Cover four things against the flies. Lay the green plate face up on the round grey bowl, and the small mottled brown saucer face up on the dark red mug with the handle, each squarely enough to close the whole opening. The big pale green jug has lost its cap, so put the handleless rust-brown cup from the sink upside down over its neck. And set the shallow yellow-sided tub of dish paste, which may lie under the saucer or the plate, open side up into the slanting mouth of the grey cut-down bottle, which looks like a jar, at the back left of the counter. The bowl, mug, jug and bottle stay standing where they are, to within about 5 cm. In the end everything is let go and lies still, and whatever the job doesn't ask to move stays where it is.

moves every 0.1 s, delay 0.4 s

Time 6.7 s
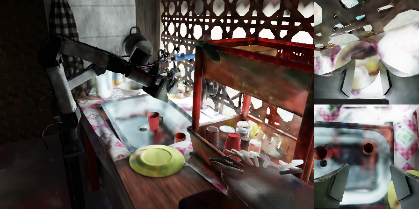C521 R502590508578551537543499410087 L528619623584535540528535411050

L507459502502500490500
L508451502502500489500
L509443502502500487500
L508438502502500486500
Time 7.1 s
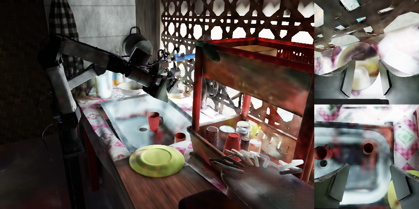C521 R502590508578551537543499410087 L529618623585534540528535411050

L506437501502500486500
L500437500503500488478
L496433498503500488478
L490433496506502491486
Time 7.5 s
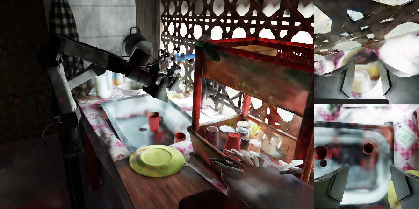C521 R502590508578551537543499410087 L530614623587529541530534411050

L485437495508503495500
L482448494512505501500
L481459493515507506500
L479470493517508510500
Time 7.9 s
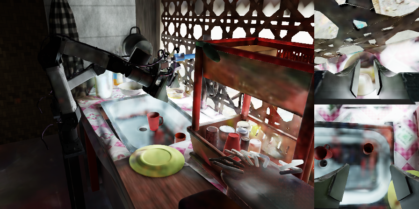C521 R502590508578551537543499410087 L531609623588526541531534411028

L478476493518509513500
L477479493519509516500
L475481492519510518500
L474482492519510519500
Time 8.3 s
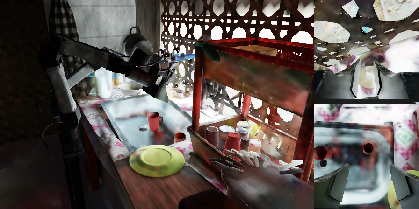C521 R502590508578551537543499410087 L527602623588525540526544414028

L473484492519509519500
L473485491519509519500
L472487490519509520500
L472487489519509520500
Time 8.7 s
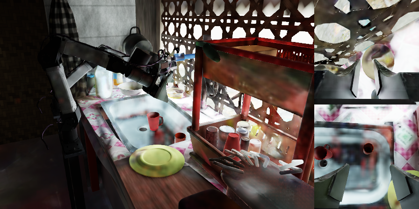C521 R502590508578551537543499410087 L523602623587531538513560421028

L471487490519509520500
L470486491519509520500
L469486493520508520500
L469486495520507520500
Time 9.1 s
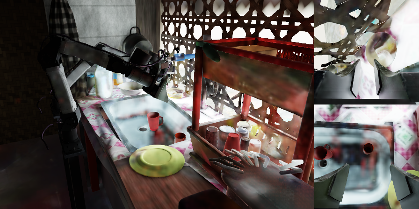C521 R502590508578551537543499410087 L516604622584542536492574434028

L469487495520507520500
L473491497518506518500
L476495499516505516500
L485502503513503512500
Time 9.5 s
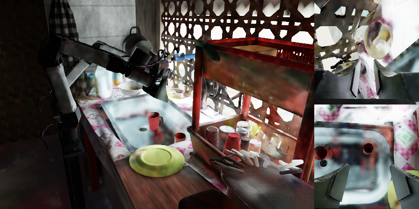C521 R502590508578551537543499410087 L512606620579550535473580446028

L490506504510501509500
L493505504507500507500
L496511504504499505500
L498516504503498505500
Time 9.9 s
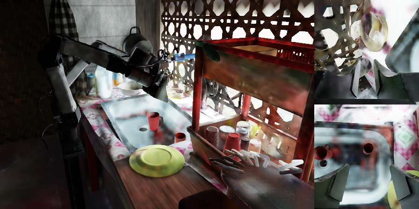C521 R502590508578551537543499410087 L507609620573557537455582464028

L500516505502498504500
L502510504502498502500
L502502504502498500500
L503498503502498499500
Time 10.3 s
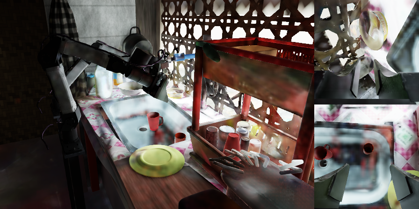C521 R502590508578551537543499410087 L507611620572558538451581469028

L504498504502498499500
L505499505502498499500
L503499505502498499500
L501497504502498499500
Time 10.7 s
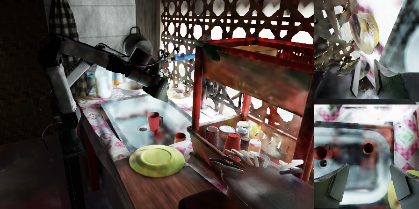C521 R502590508578551537543499410087 L507617621570561538447579469028

L500494504502498499500
L500493504502498499500
L500493504502498499500
L500493504502498499500
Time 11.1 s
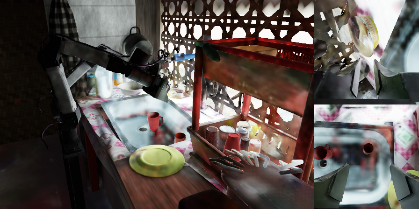C521 R502590508578551537543499410087 L509619621570561538447579469028

L500494504502498499500
L500494504502498499500
L500494504502498499500
L499494504502498499500
L499493504502498499500
L499494504
L499494504
L499494504
L499494504
L499494504
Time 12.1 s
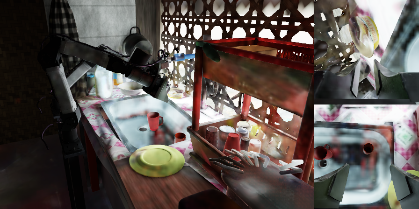C521 R502590508578551537543499410087 L509619621570560538448580470028

L499494504
L499495503
L499497502
L499498501
L499498501
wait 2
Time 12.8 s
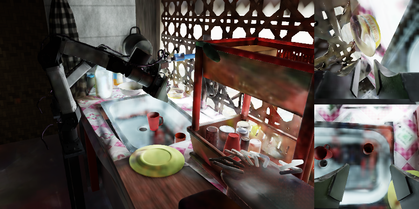C521 R502590508578551537543499410087 L509618622570560540448580470028

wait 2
L500501500
L501504501
L503508502
L504513503
L505518503
L505521504
L504516504
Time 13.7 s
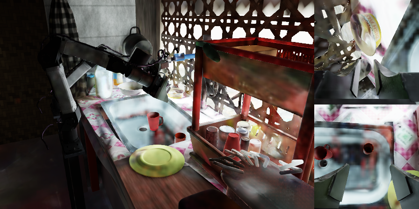C521 R502590508578551537543499410087 L509618622570559541449581470028

L504512504
L505509504
L505508503
L505510503
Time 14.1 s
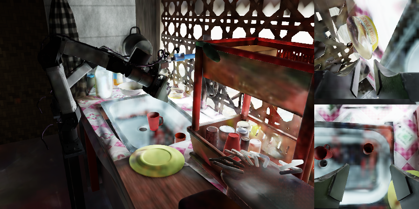C521 R502590508578551537543499410087 L510622622569560541448580470028

L504512504
L504511504
L503509505
L503507503
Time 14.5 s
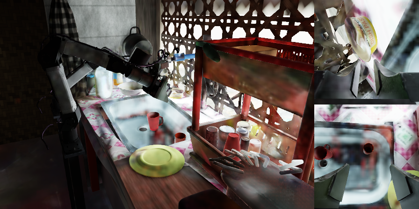C521 R502590508578551537543499410087 L511624623570559541449581470028

L503506502
L502506500
L502507499
L501507500
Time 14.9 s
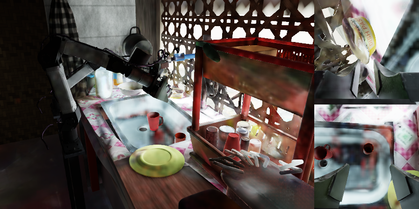C521 R502590508578551537543499410087 L512625624569559542449581470028

L501507500
L501507500
L501507499
L501507500
L501507499
L501506499
L501506499
L501506499
L501506499
L501506499
L501505499
L501504499
L501502499
L501502499
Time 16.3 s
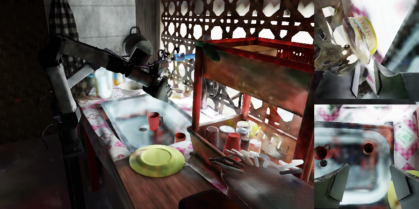C521 R502590508578551537543499410087 L512625625569559542449581471028

L501502499
hold
L500502499
L500502499
L500502499
L500502499
L502502499
L503503500
L503503500
L501502500
L500502500499500501473
L499502499499500501473
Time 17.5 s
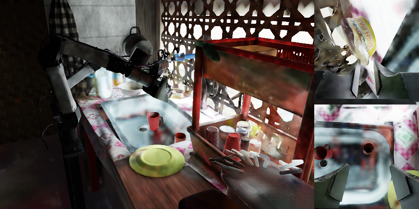C521 R502590508578551537543499410087 L512626625570559542449581471028

L499502499499500501487
L497506498498500502494
L496507498498500503495
L496507498498500503495
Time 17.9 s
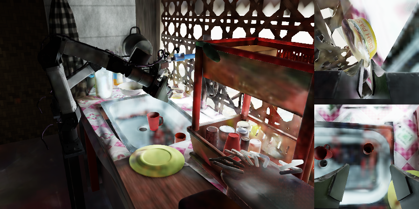C521 R502590508578551537543499410087 L513627626570558541450581471014

L496507498498500503495
L496508498498500503495
L496507498498500503495
L496507498498500503495
L496507498498500503495
L496507498498500503495
L496507498498500503495
L496507498498500503495
L496507498498500503495
L496507498
L496507498
L496507499
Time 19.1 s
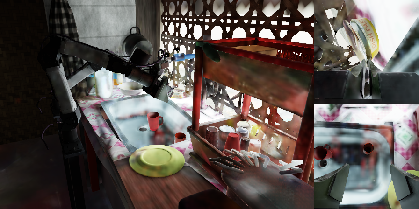C521 R502590508578551537543499410087 L514625626571557542451582471006

L496507499
L496507499
L497506499
L497506499
L497506499
L497506499
L497506499
L497506499
L497506499
L497506499
L497506499
L497506499
L497506499
L498502499500500500495
L500497499
L502489500501500496495
L504481500501500494495
L506470500501500491495
L507460500502500488495
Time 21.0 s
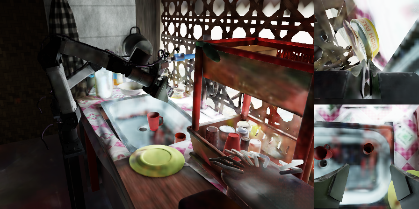C521 R502590508578551537543499410087 L514625626571557541451582470006

L506448499503501484495
L504437497504501481495
L498429489507502479495
L494421483509503477495
L499424486510502478495
L508428491509501479496
L506426484511503478496
L506427487511502479496
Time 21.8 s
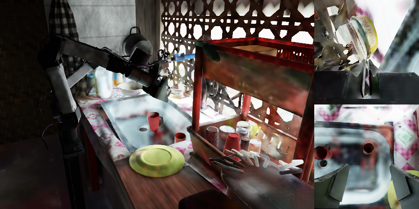C521 R502590508578551537543499410087 L510623624572556540452583470006

L508427490511502479496
L515424495509500478497
L514429498509500479496
L503426489511501478497
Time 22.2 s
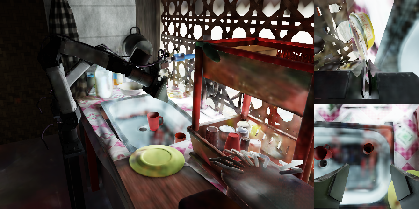C521 R502590508578551537543499410087 L505622621574555539452583472005

L503426489511501478497
L507424490510501478497
L515421495510500477497
L514425500509499478497
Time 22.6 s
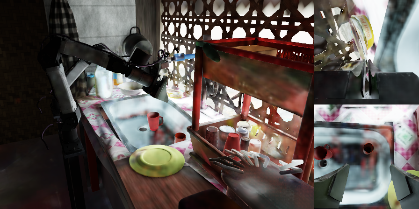C521 R502590508578551537543499410087 L505621619575554538452584474005

L513427501509498479497
L513427501509498479497
L513427501509498479497
L513428501509498479497
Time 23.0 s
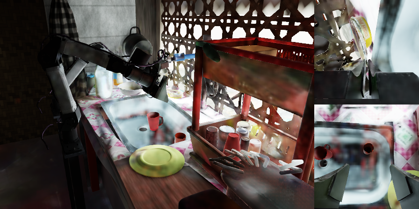C521 R502590508578551537543499410087 L503621616576553537452585477005

L513427501508498479497
L513428501508498479497
L513428501508498479497
L513427501508498479497
L513428501508498479497
L500500500500500500497
hold
L501496500
L505490499502500496496
L506487499502500495497
L507484499502500494497
L510477499503500491497
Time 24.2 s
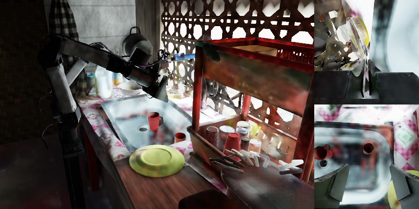C521 R502590508578551537543499410087 L502622616575556536449583477005

L513470499503500488496
L516462500503500485496
L520454500504500482497
L523446500504500479497
L526438500504500476497
L528432501505500473497
L529426502505499472497
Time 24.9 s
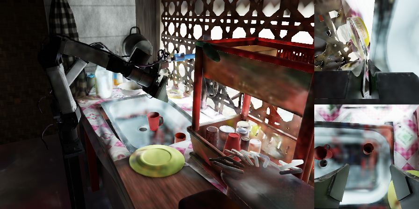C521 R502590508578551537543499410087 L502622616575556536450583476005

L527429502505499474497
L525431502505499475497
L523433502505499475497
L521437502505499477497
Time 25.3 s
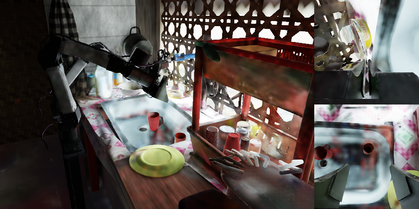C521 R502590508578551537543499410087 L504620615577553535453585476005

L520439502505499478497
L518441502505499479497
L517443502505499480497
L517443501505499480497
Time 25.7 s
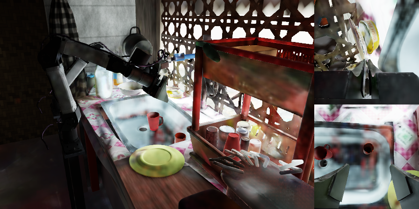C521 R502590508578551537543499410087 L506617616580548535458588477005

L517444501505499480497
L517444502505499480497
L517444502505499480497
L516445502505499481497
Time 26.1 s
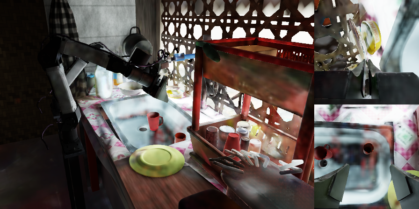C521 R502590508578551537543499410087 L507616616581547535459588477005

L516444502505499481497
L516445502505499481497
L516445502505499481497
L516445502505499481497
L516445502505499481497
L516445502505499481497
L515447502505499482497
L512453501504499484497
L509461502504499487497
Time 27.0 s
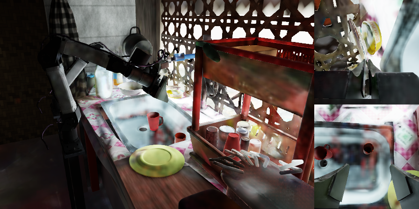C521 R502590508578551537543499410087 L507615616581546535459588477005

L506466502503498488497
L506467503503498489497
L505468503503498489497
L505468503503498489497
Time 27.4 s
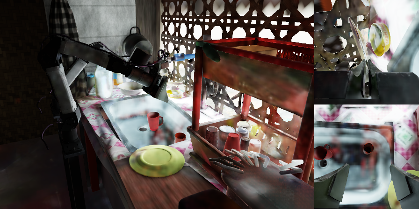C521 R502590508578551537543499410087 L509610616584540535466591478005

L505469503503498490497
L505469503503498490497
L504469503503498490497
L498467500506498491497
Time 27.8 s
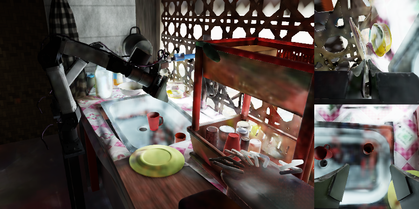C521 R502590508578551537543499410087 L510610616585540535466592478005

L491464496508497492497
L483462491510497493497
L476460485512498493497
L476460480511499492497
L477461479510499490497
L478465479509498490497
L477469479508497490497
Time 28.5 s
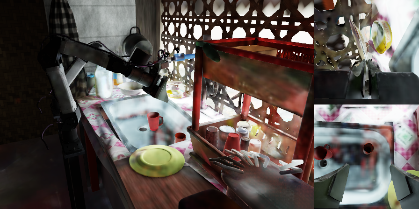C521 R502590508578551537543499410087 L507608615584539537465592482005

L477472479506496490497
L477475479505494491497
L475479476503491491497
L473484473501488492497
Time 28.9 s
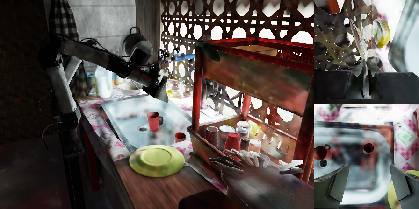C521 R502590508578551537543499410087 L500605607585537538464593489005

L477484481500489492497
L476489482498487493497
L473494482497484494497
L468500478496482496497
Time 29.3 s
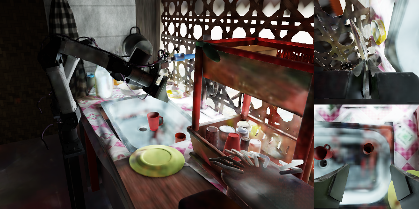C521 R502590508578551537543499410087 L495605599584535541464593493005

L473500484497485497497
L473503482496485498497
L472506483496483499497
L470509478496481499497
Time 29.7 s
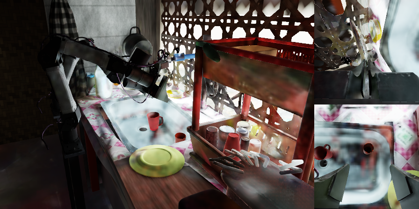C521 R502590508578551537543499410087 L491605589582534546467594490005

L477506484497484499497
L478516482498485500497
L478526486499484503497
L478531486500484504497
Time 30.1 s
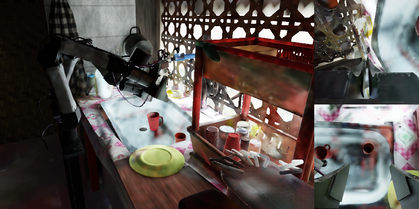C521 R502590508578551537543499410087 L485608581577537553467593483005

L478527488500486504497
L482523491502489502497
L487519497503490501497
L491518501504492501497
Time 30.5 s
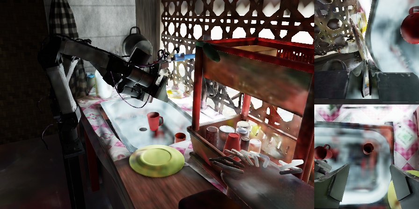C521 R502590508578551537543499410087 L481610571570540559471592472005

L492516502504493501497
L492513501504494501497
L494511499505495500497
L494510499505495500497
